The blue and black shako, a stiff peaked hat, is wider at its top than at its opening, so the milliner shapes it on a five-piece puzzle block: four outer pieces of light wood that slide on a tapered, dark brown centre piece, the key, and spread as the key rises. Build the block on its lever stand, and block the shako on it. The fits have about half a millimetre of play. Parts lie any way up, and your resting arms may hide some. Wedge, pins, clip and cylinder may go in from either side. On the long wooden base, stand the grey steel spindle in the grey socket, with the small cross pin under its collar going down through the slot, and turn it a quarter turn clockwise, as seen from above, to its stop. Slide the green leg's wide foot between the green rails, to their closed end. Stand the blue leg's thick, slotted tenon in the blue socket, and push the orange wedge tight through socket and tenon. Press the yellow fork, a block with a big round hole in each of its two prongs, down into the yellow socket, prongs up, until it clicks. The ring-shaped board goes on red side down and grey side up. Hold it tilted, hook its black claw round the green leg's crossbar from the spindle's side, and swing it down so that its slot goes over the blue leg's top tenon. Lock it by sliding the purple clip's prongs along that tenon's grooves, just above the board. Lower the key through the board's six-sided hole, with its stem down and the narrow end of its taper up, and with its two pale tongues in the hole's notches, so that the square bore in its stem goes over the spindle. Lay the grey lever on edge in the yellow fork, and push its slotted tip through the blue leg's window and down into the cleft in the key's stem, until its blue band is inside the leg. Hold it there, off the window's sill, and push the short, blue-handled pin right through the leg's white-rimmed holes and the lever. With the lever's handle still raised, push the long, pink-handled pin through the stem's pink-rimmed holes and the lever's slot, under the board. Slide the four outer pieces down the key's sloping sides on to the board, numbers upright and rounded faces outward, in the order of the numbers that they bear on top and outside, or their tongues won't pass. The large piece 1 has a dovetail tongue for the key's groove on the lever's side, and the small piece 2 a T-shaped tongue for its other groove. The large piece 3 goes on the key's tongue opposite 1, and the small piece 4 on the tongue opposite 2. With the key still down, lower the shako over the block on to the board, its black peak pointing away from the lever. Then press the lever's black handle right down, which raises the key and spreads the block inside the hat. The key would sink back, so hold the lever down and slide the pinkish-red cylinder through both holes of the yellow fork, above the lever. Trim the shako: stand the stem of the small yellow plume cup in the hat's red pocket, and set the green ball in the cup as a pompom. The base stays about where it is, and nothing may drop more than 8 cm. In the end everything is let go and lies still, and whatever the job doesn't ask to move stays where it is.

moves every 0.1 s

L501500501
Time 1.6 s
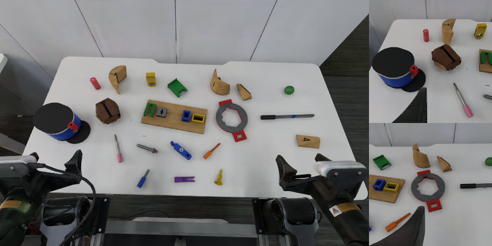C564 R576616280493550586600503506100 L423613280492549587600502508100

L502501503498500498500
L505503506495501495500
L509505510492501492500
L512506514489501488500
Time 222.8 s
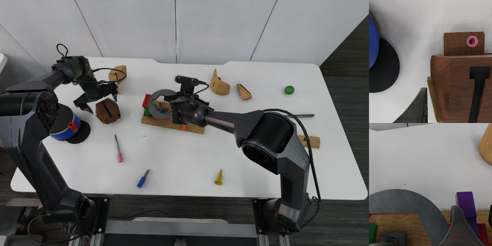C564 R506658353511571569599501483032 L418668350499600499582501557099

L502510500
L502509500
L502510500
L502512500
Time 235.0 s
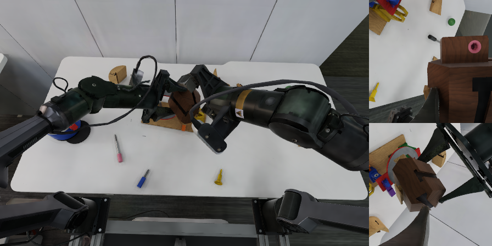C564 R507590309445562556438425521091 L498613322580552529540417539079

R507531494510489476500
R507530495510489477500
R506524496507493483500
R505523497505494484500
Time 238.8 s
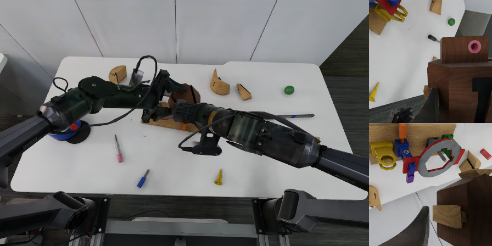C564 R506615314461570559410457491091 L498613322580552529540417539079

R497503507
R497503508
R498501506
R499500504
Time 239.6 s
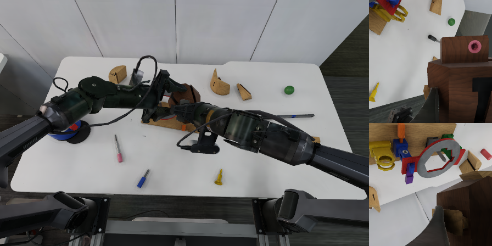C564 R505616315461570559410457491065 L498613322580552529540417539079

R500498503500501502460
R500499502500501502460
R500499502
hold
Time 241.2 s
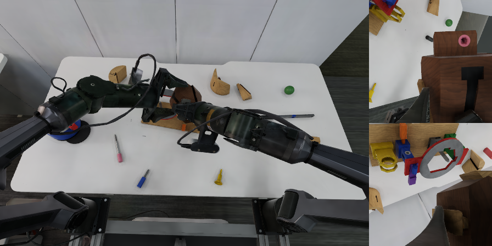C564 R506617316461571559410457494065 L497611322580551530539416538095

R499495499 L482492493
R499496499 L483493494
R498496499 L486495495
R498498500 L488497496
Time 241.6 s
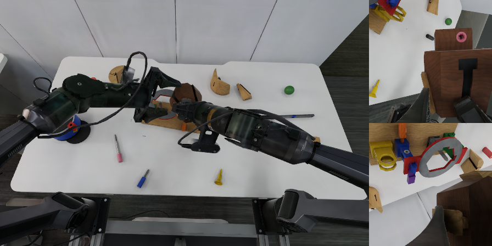C564 R506617316461570559410456493065 L493608320581551530539416537095

L490498497
L491498497
L490498497
L490498497
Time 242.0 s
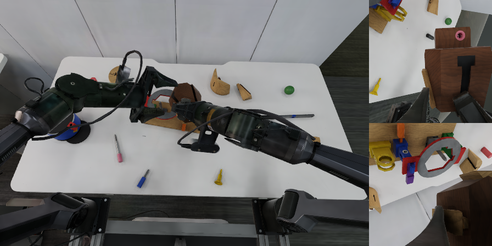C564 R506616316460570559411456493065 L491607319581551530539416537095

L492500498
L495501499
L497502500
L497502500
L497502500
L497502500
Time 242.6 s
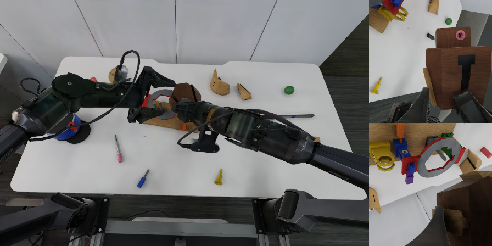C564 R506616316460570559411455492065 L489607319580551530539416538095

L498501500
hold
hold
hold
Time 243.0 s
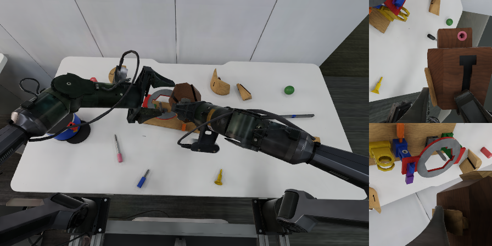C564 R506616316460570559411455492065 L489607319580552530539417539095

L490501499502499503500
L480501499504498506500
L469502496507497510500
L462503494508497513500
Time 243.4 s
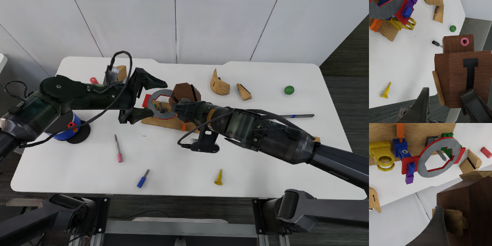C564 R506616316460570559411455492065 L482607318576556535544418535095

L469503494507497511500
L467505495506497512500
L463506496507496513500
L467506498506496512500
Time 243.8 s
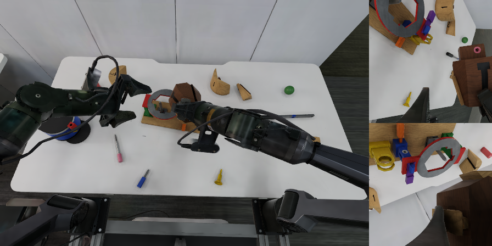C564 R506616316460570559411455492065 L470608316566562542554422531095

R498500503497503501490 L466506502507496513500
R496501506495506502490 L463507506507496515500
R496502505495506502490 L470506506506497512500
R496507510491511502490 L470505510506498512500
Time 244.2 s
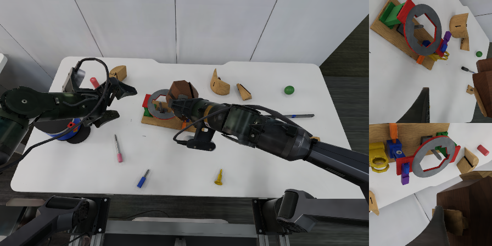C564 R503615317459570559412452496065 L460610317555568549563428530095

R494510515487515504490 L468505515507498513500
R491510518484518506490 L468505516506498513500
R490511519483519506490 L470503517506498513500
R489512518483520506490 L477501514505498510500
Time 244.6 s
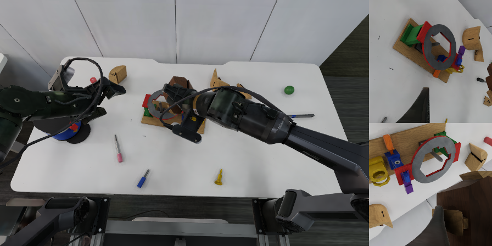C564 R499616323464576555417447519065 L450612320545572553571435528095

R489513518482520507490 L481500512504499508500
R490514517482520507490 L488499510503499505500
R490514516482519507490 L494499508503500503500
R490515515482519507490 L497499507
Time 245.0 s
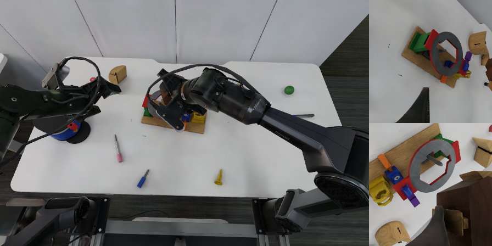C564 R494619329468582548429446545065 L447612321541573555574438527095

R490515514482519508490 L498499507
R490516513481519508490 L498499507
R491516512481519508490 L499499507
R491516511481518508490 L499499506
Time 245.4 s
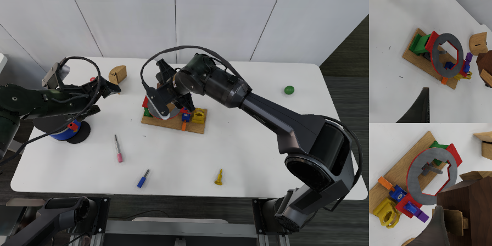C564 R489623335469587539445450567065 L446612322540573556574439527095

R492516510481518508490 L499498504
R492516510481518508490 L500498502
R492516509481518508490
R492516508481518509490
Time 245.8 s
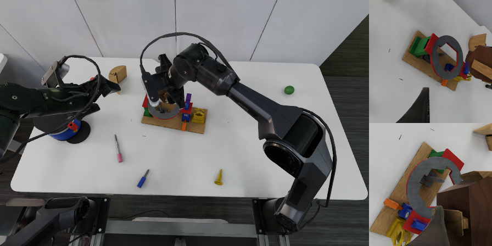C564 R486627340467589530464459584065 L446612322540572556575439526095

R493516508481517509490
R493519508480517509490
R494521507479517508490
R497517502484512505490
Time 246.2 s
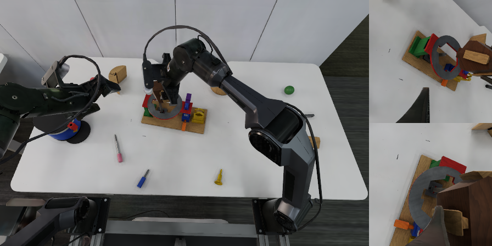C564 R483632344462590520485472595065 L446612322540572556575439526095

R497513502484511506490
R498510504484513508490
R497507501487510506490
R498507501487510506490
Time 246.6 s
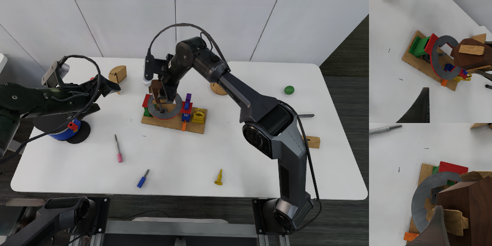C564 R482635347458590514498483599065 L446612322540572556574439526095

R500507502487510506490
R500506500488508506490
R500506499489508505490
R500506499490508505490
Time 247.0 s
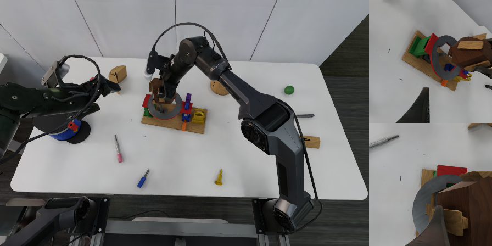C564 R482636349454588511509492599065 L446612322540572556574439526095

R500505499491506504490
R500507498493505504490
R500509498494504503490
R500508497495503503490
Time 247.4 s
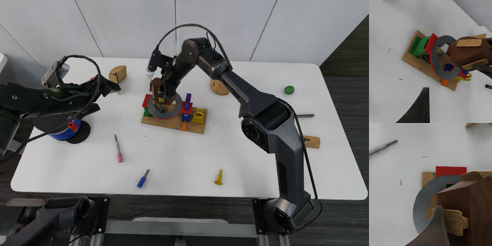C564 R482638350452587509514497599065 L446612322540572556574439526095

R500505497495502502490
R500503496496502501490
R500501495496501501490
R500502495496501501490
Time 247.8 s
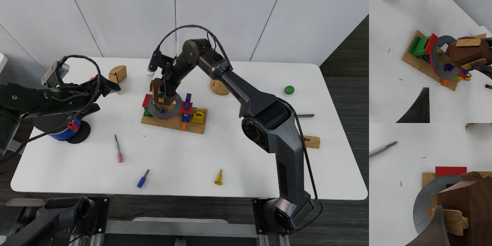C564 R482639350451587509515498599065 L446612322540572556574439526095

R500502495497501501490
R500502496
R501501497
R501498499
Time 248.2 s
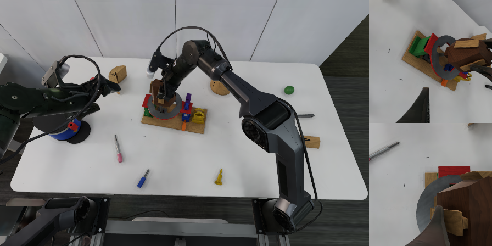C564 R481640349451587507516501599065 L446612322540572556574439526095

R501498499
hold
hold
hold
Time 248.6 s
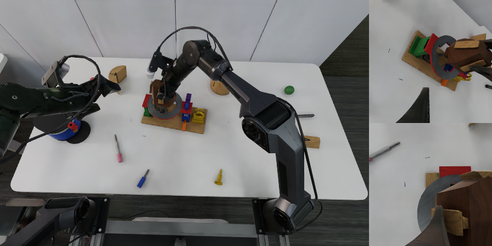C564 R482639349451587507516501599065 L446612322540572556574439526095

hold
hold
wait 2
R500502499
R499503498
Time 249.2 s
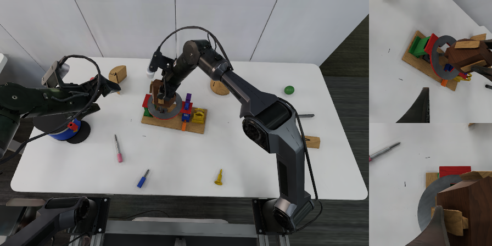C564 R482639348451587507516501599065 L446612322540572556574439526095

R499503499500499500490
R498502500
R498502501
R498503502
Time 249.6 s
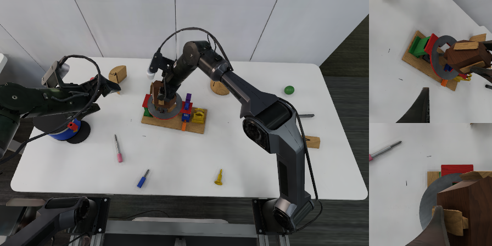C564 R482640348451587506516502599065 L446612322540572556574439526095

R499504502
R499504502
R499504502
R499504502
